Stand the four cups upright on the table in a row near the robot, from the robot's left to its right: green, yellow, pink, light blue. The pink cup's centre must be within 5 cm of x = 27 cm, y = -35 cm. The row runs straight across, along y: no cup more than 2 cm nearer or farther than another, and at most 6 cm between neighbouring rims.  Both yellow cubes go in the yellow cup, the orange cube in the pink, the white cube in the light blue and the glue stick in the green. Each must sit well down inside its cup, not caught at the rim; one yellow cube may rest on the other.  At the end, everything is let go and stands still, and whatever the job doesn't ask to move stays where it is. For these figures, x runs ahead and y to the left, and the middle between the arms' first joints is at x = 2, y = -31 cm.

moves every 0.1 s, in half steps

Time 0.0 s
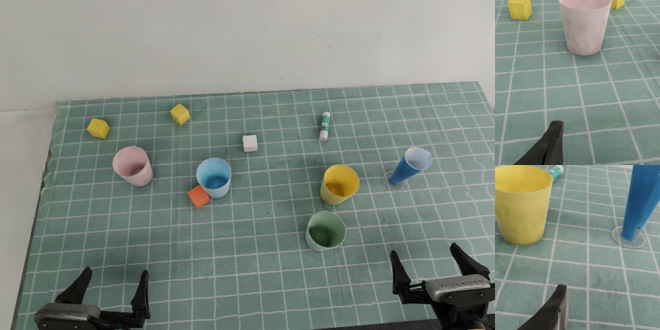C564 R584647281497536593598484510101 L440648270506536593600499494101

L500480506492500503500
L501460512484500505500
L500430536469502510500
L498412558459502511500
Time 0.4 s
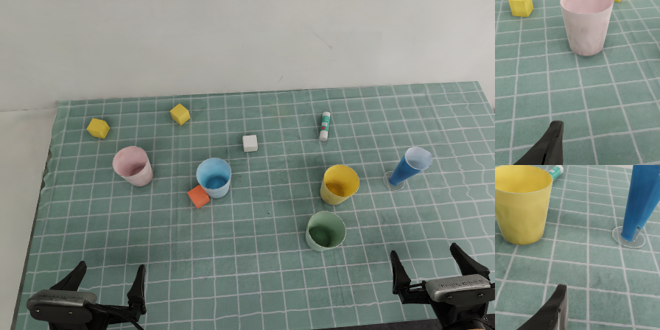C564 R584647281497536593598484510101 L439641273505547588600502493101

L496418592453504509500
L494434616449504509500
L487468639449504509500
L486490651450504505500
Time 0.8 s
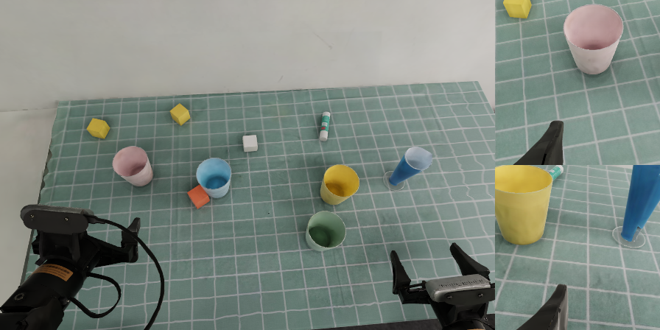C564 R584647281497536593598484510101 L438630292504570572599505491101

L480524653452506503500
L478544651454506499500
L482556619462506498500
L486550589472504496500
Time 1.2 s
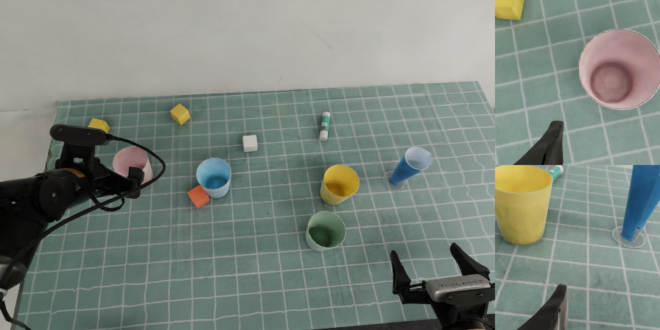C564 R584647281497536593598484510101 L434637316504586552599503487101

L493532546484502497500
L499516520492500497500
L502504506
L502500502
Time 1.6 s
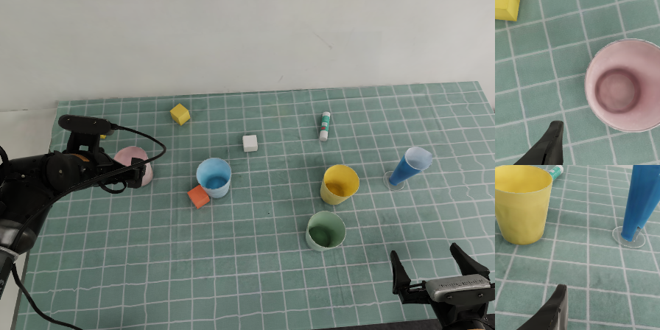C564 R584647281497536593598484510101 L433640320505588547599502486101

hold
hold
hold
hold
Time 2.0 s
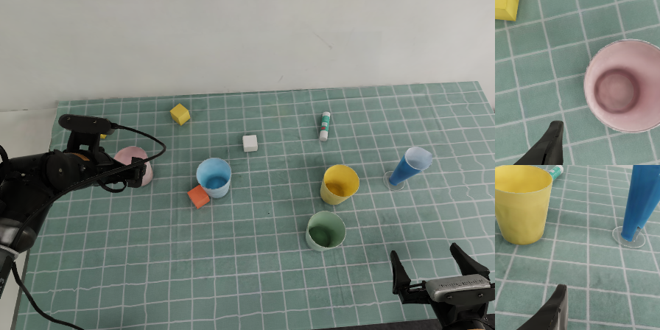C564 R584647281497536593598484510101 L433640320505588547599501486101

hold
hold
hold
L503524514
L506548530
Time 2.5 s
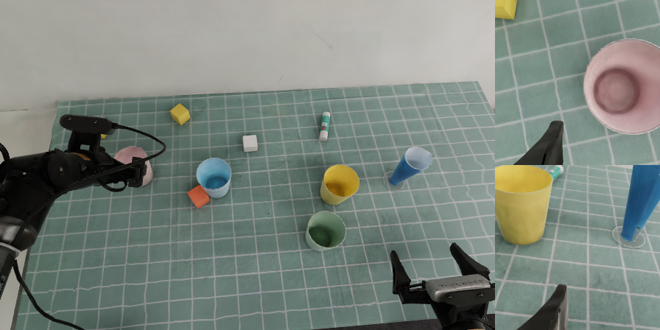C564 R584647281497536593598484510101 L433642321506588546599501487101

L507574547
L509588553
L509578545
L510560535
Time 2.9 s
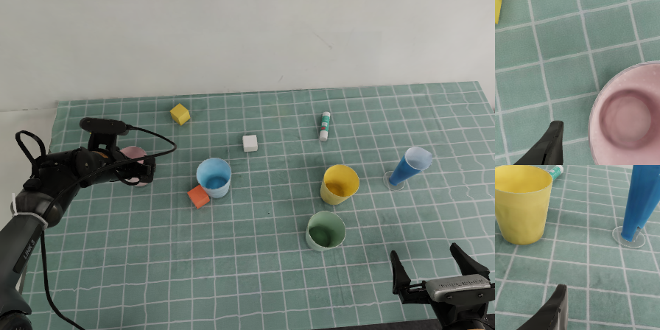C564 R584647281497536593598484510101 L434655328505589546599500488101

L509530519
L507512511
L506504502
L506502502
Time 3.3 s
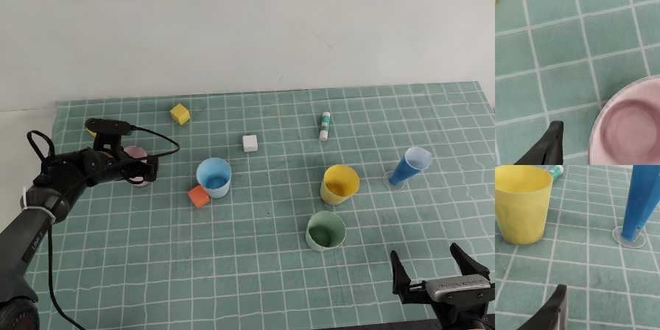C564 R584647281497536593598484510101 L434658330505589546599500488101

L506502500
L506502500
L504502500
hold
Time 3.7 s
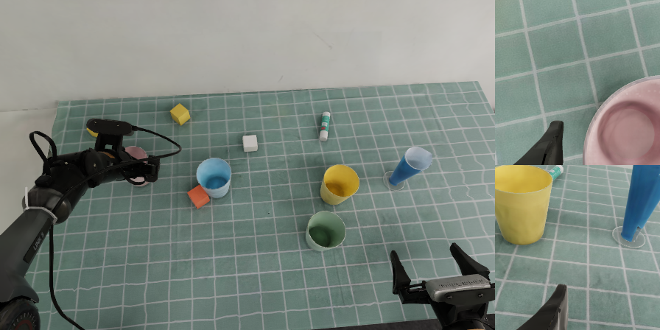C564 R584647281497536593598484510101 L435658330506588547599501487101

hold
hold
L500500500500502500467
L500500500500502500467
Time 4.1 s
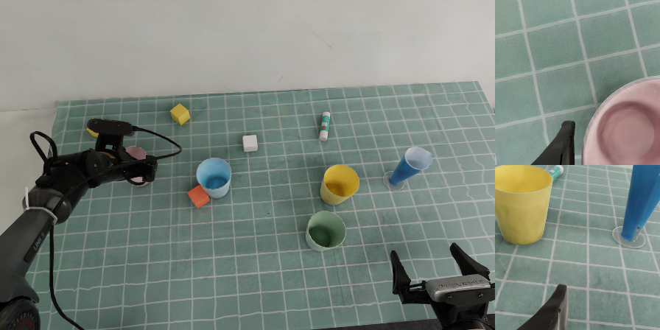C564 R584647281497536593598484510101 L435658330506588547599501486080

L500500500500500500481
hold
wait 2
L500476498500502500506
L500454496
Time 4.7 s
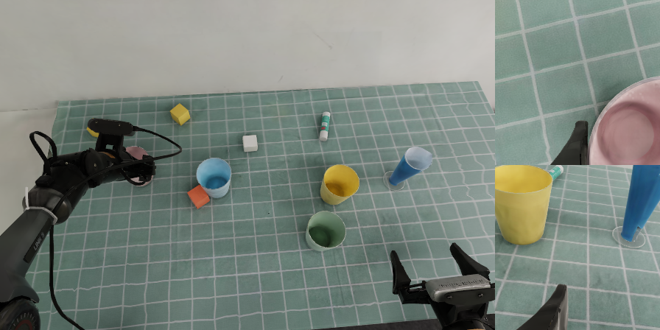C564 R584647281497536593598484510101 L435658330506588546599501486072

L531414482500510500500
L562380470502516500500
L597370454502524500500
L616378444502530502500
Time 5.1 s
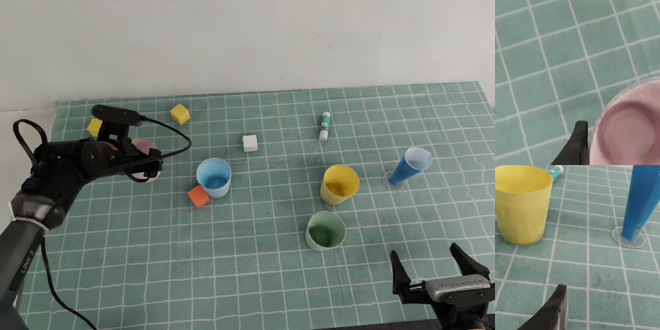C564 R584647281497536593598484510101 L446641326512588546597500476072

L633404435500534502500
L643426429500536502500
L649452426500536500500
L651468424502538500500
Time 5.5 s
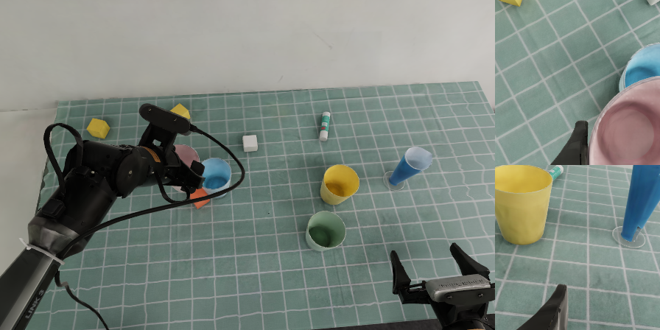C564 R584647281497536593598484510101 L471632315521589541589500455072

L651490426502538500500
L651504426502538500500
L645532431502534500500
L640558437502532500500
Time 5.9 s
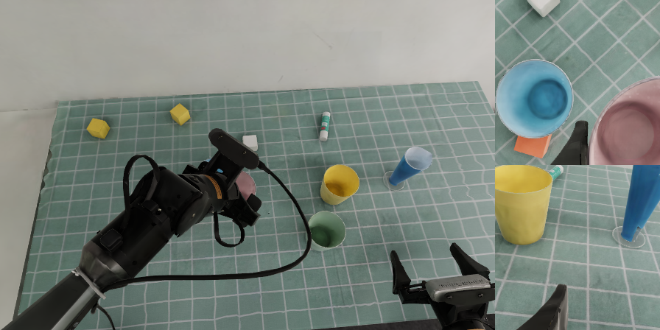C564 R584647281497536593598484510101 L497634303530588536577500436072

L626590446502530500500
L615608453502528500500
L582600469504520500500
L553586483504514498500
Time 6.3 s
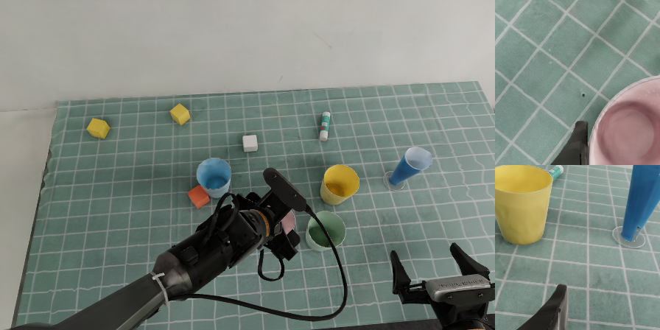C564 R584647281497536593598484510101 L515651295534589531567500426072

L526556498504506498500
L512536503
L506516504
L504506504
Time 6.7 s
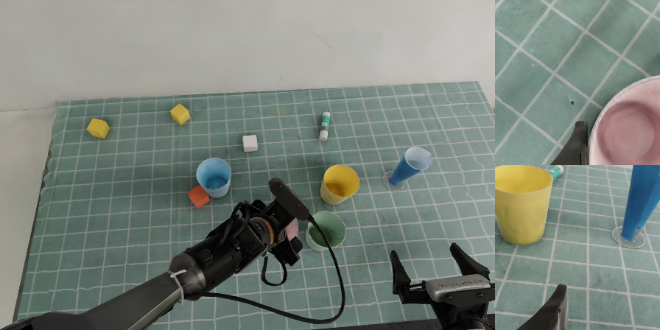C564 R584647281497536593598484510101 L517658295535588531566500425072

L502500502
hold
hold
hold
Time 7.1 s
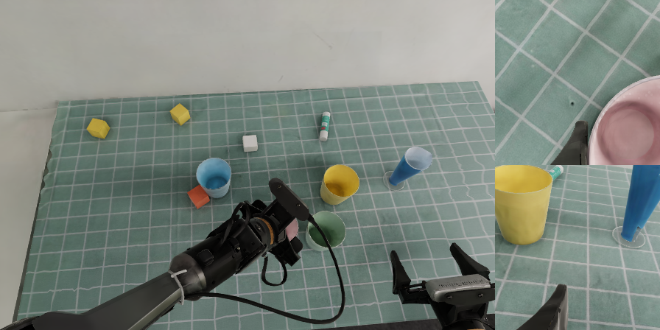C564 R584647281497536593598484510101 L517658295535588531566500425072

hold
L502500502500500500520
L502500502500500500520
L500500500500500500512
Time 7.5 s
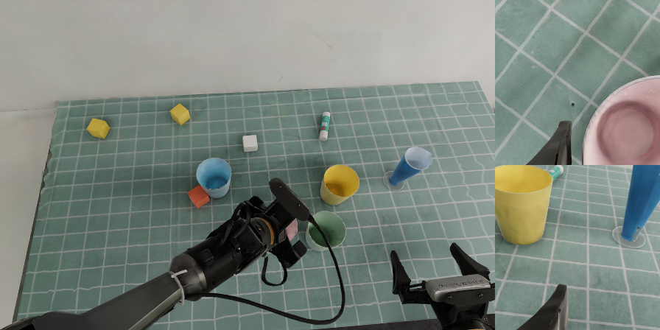C564 R584647281497536593598484510101 L517658295535588531566501424091

hold
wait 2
L491472491500504500509
L483446483500508500509
L490412473500526500505
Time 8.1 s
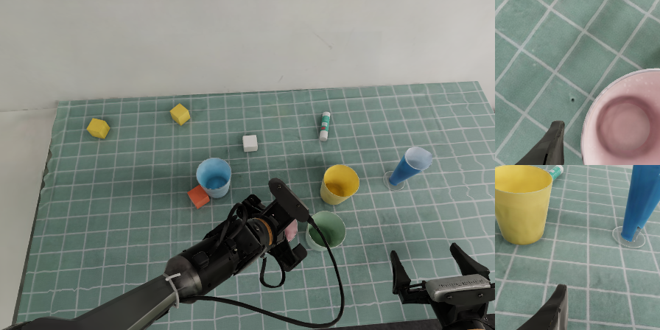C564 R584647281497536593598484510101 L516654293536588530563501422100

L502388468500542500500
L546402473500556500500
L584426477500564500500
L585472488500550500500
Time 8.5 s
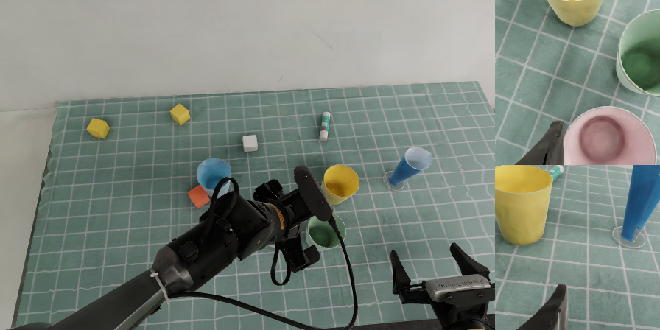C564 R584647281497536593598484510101 L525639292544587521539502408100

L573514489498538502500
L541524489496520504500
L519516491496510502500
L505502492496504500500
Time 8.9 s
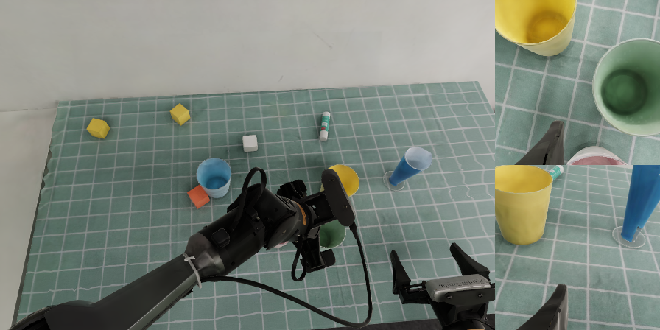C564 R584647281497536593598484510101 L532642292545588515529502404100

L502496494
L500496494
L500496494
L500498496
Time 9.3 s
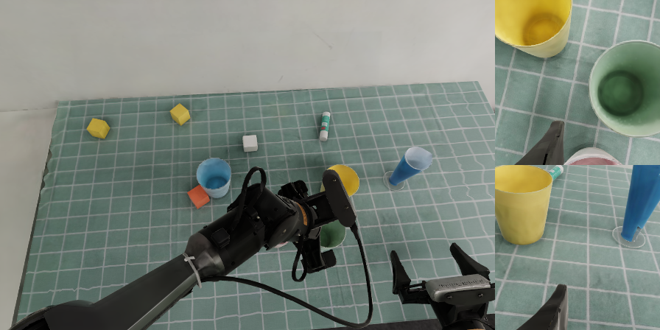C564 R584647281497536593598484510101 L532642291545588514528501404100

hold
hold
hold
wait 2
L512524503
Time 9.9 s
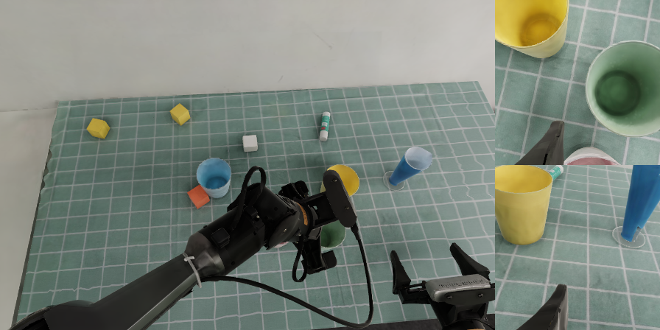C564 R584647281497536593598484510101 L532642291545588513527501404100

L526546506
L541572511
L551590511
L544578509
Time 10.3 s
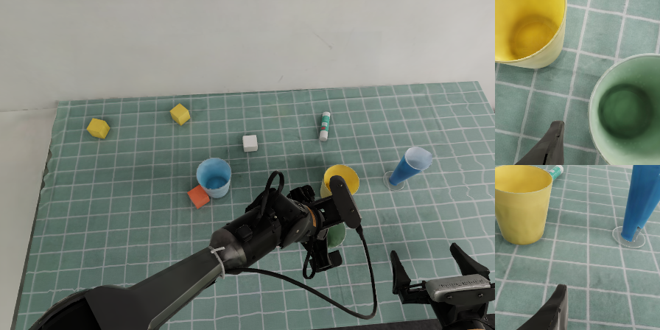C564 R584647281497536593598484510101 L538653293545589513528500404100

L534560506
L520530503
L512512501
L506502498
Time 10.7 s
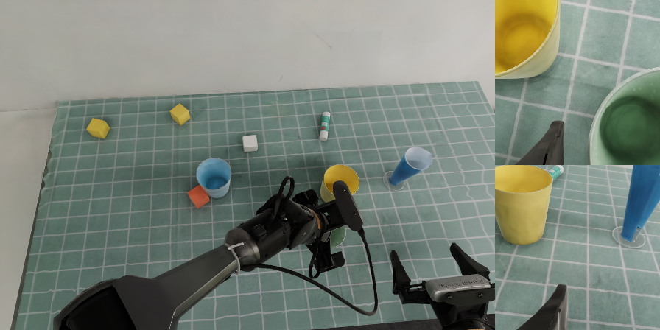C564 R584647281497536593598484510101 L540658293544589513528500404100

L506500498
L506500498
L504500498
L504500498
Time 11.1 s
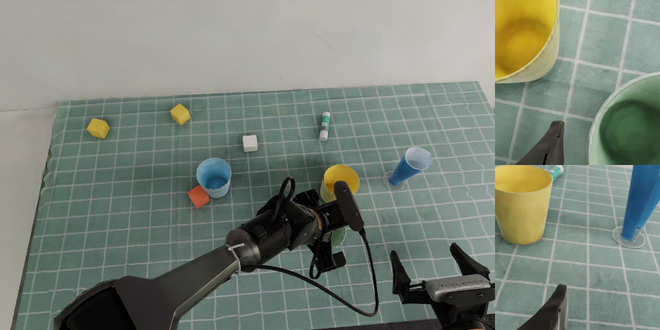C564 R584647281497536593598484510101 L541658293545588513528500404100

hold
hold
hold
hold
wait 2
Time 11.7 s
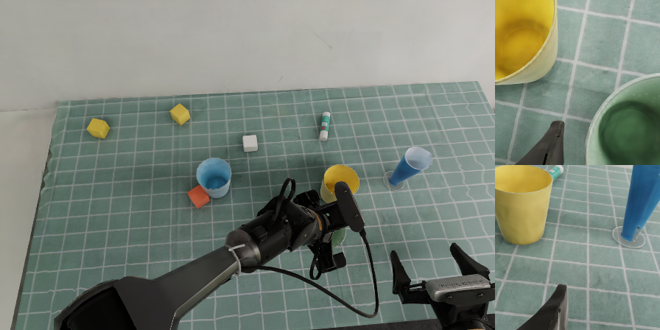C564 R584647281497536593598484510101 L541658293545588513527501404100

L500500500500500500468
L500500500500500500468
L500500500500500500481
hold
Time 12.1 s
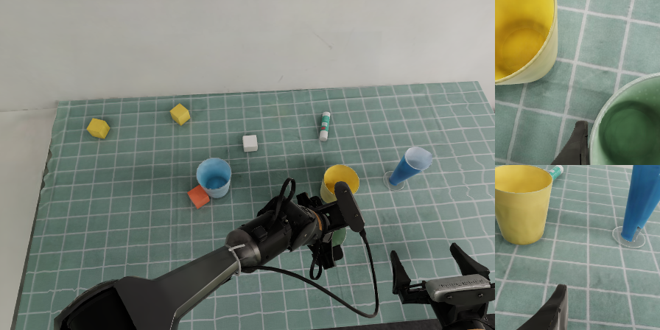C564 R584647281497536593598484510101 L541658293545588513527501404072

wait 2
L498476500500500500506
L498450500
L492396497500492500500
L486346499502484500500
L460338499502474498500
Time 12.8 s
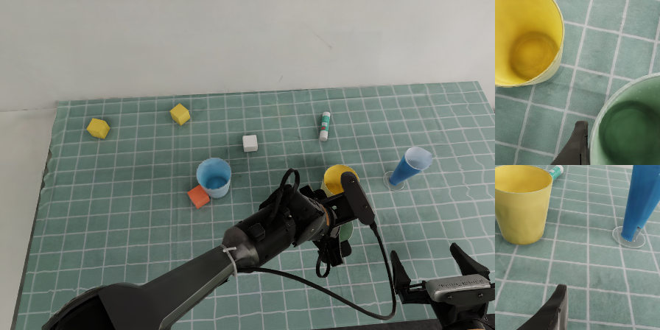C564 R584647281497536593598484510101 L541644293544588515532500405072

L434354500502468498500
L388414501500460500500
L354458502500456502500
L325486505500448502500
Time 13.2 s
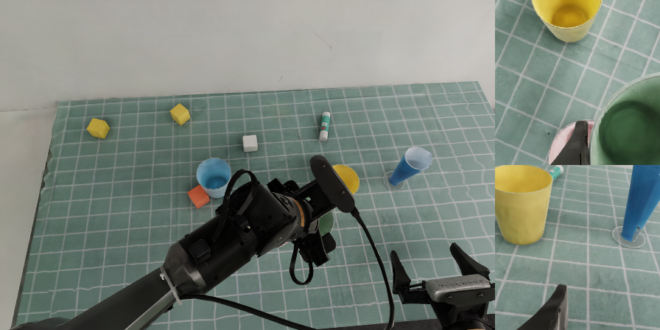C564 R584647281497536593598484510101 L524631291541589523550499413072

L315494508502442502500
L315496508504440498500
L315500508504440498500
L321524508504442498500
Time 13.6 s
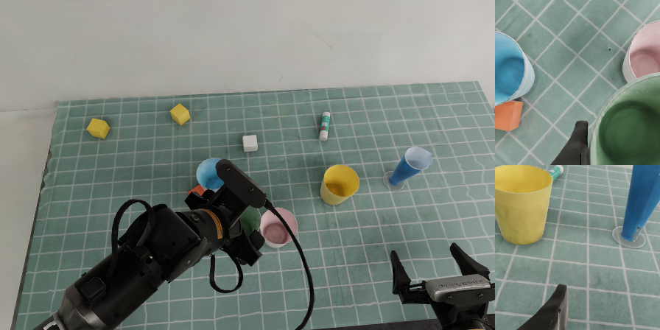C564 R584647281497536593598484510101 L493632290530589534575500434072

L327546507504444498500
L345580506506450498500
L361602505506454500500
L401598508506466500500
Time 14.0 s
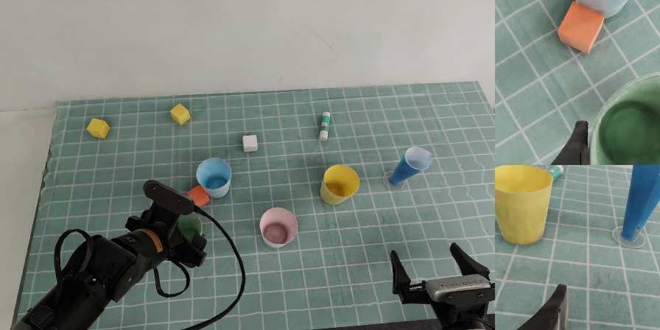C564 R584647281497536593598484510101 L467647288519590540590500457072

L435584510506476498500
L467554512508486499500
L485536513508494499500
L493518510
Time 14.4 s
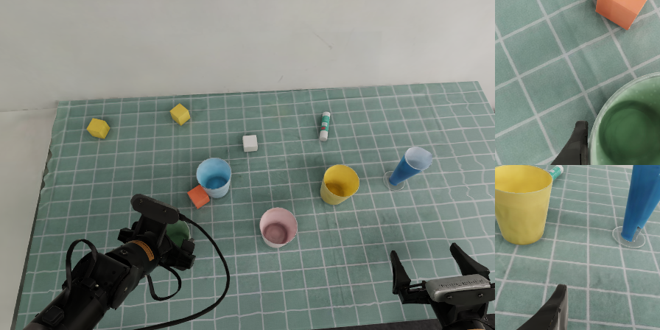C564 R584647281497536593598484510101 L462657289517588543593500463072

L495508508
L495502508
L494502506
L494502506
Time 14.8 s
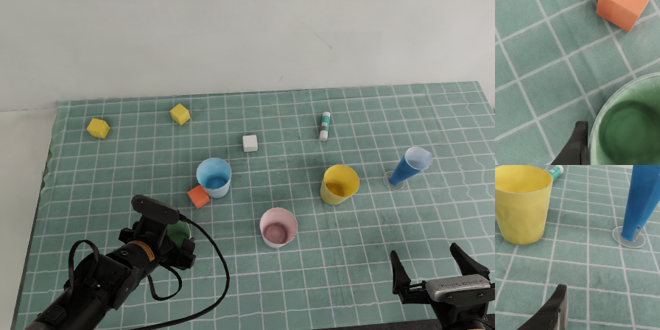C564 R584647281497536593598484510101 L462657289518588544593500464072

L494500504
L496500504
hold
hold
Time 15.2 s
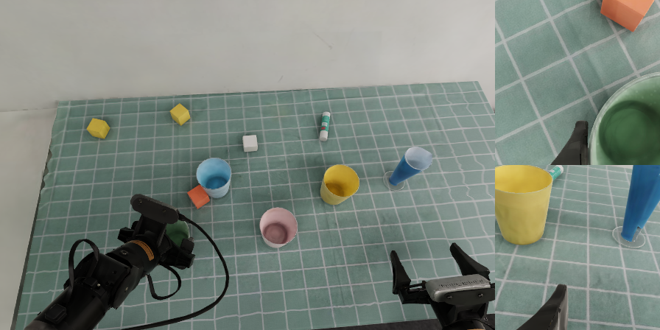C564 R584647281497536593598484510101 L461658289517588544593501464072

hold
hold
hold
R494484504490498501500 L500498500500498500520
R489468509480494505500 L500498500500500500520
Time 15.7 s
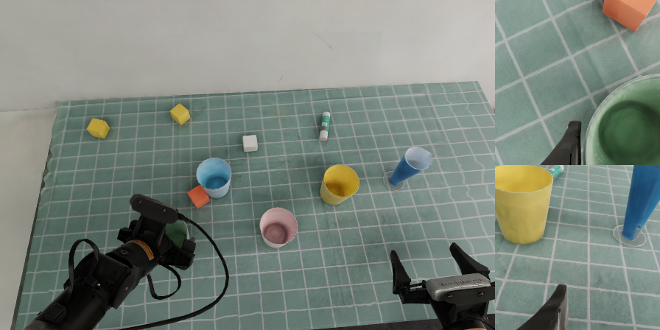C564 R584646281496538592598485510101 L461658289516588545593501465085

R472446532462488505500 L495474490500498500512
R457432551447484507500 L489448477500496500500
R435442578440478502500 L466422466504482498500
R420460595438476498500 L444410460508470499500
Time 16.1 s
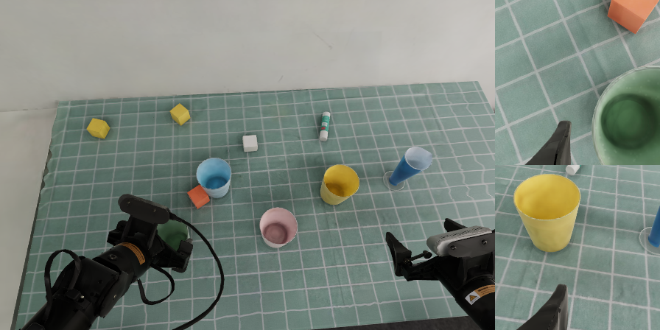C564 R576636290487562577597492523101 L458649287515587547595500470092

R397494605438476496500 L416418466512458499509
R387518609440476492500 L397428475514450499509
R402534588453480489500 L385444484514446499505
R420538565463484490500 L381454488516444501500
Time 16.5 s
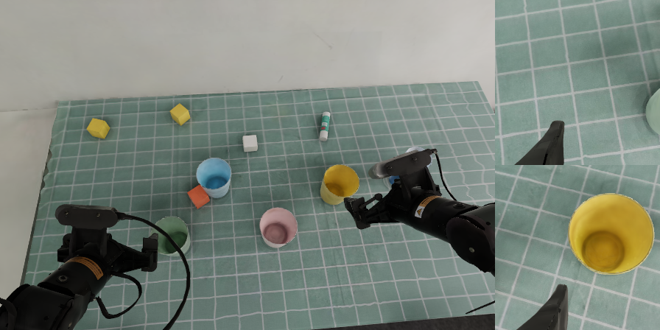C564 R559638307481584551593499537101 L442638284501583556600501497100

R454528531478490493500 L378460492516448501500
R479514513488496495500 L376462494516452503500
R494506504 L392466497514464503500
L412468500512474503500
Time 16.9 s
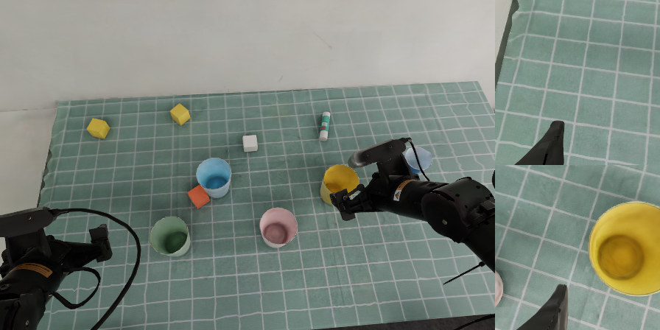C564 R555641310481587545592500539101 L422634282482579559597502525100

L450476503510488503500
L480484503506496500500
L500492502
L504494502
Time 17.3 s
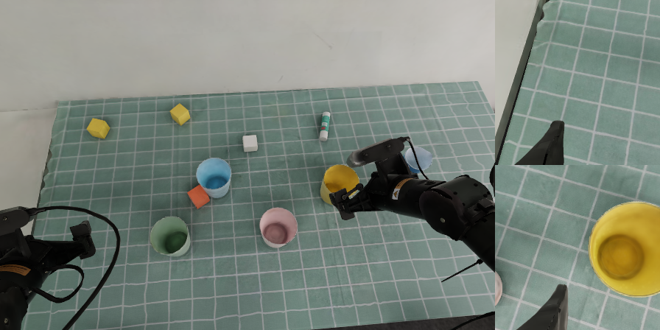C564 R555641310482588545592499540101 L417631282479577561596502530100

L504496502
L504496502
L504496502
hold
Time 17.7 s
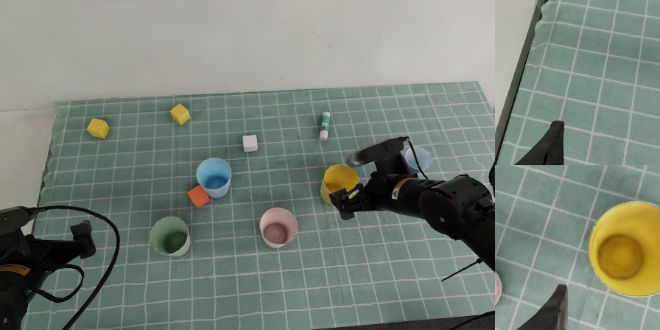C564 R555641310482588544592499540101 L417631282480577561596502529100

hold
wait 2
R493522512
R486542525502500502500
R479568541
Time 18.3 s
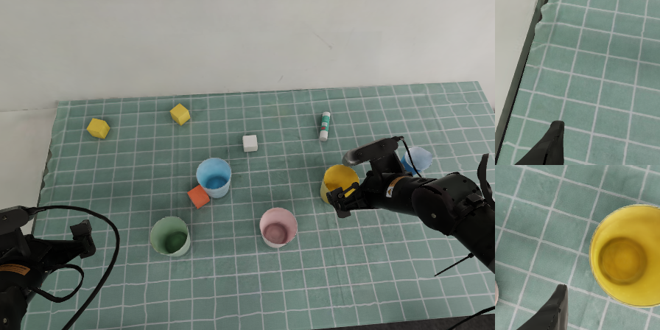C564 R554645312482588544592499540101 L417631282480576561596502529100

R477584547
R481574539
R486556529
R491530515
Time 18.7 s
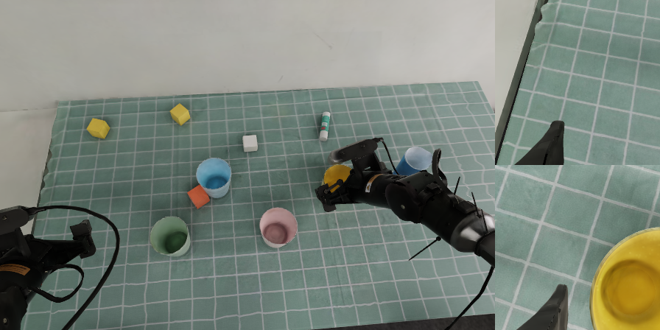C564 R551656318482588544592499540101 L417631282480576561596502529100

R496514506
R498506500
R498504498
R500506498
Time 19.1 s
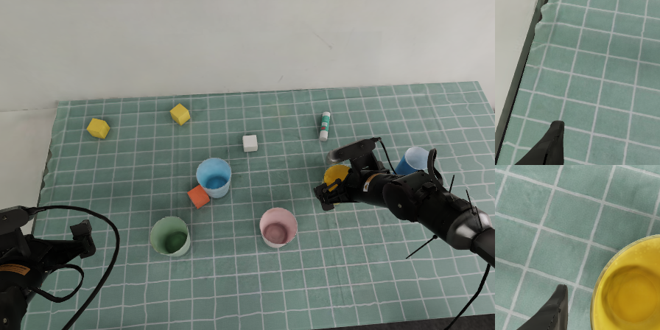C564 R551657319482588545592499540101 L417631282480576561596502529100

R500506498
R500504498
hold
hold
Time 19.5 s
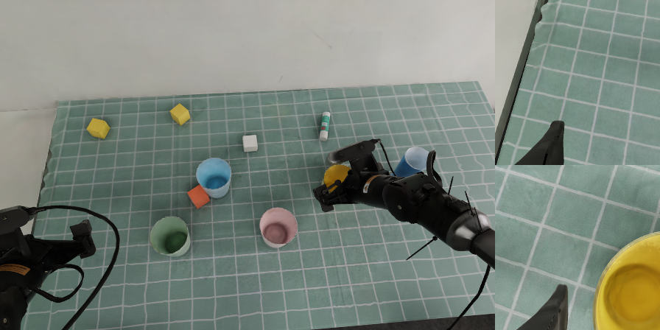C564 R551657319481587545592499540101 L417631282480576561596502529100

hold
hold
R500500500500502500467
R500500500500502500467
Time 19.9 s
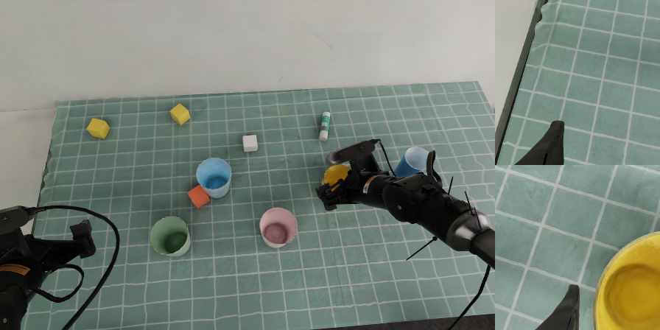C564 R551658319481587545592499540080 L417631282480576561596502529100

R500500500500502500481
hold
hold
hold
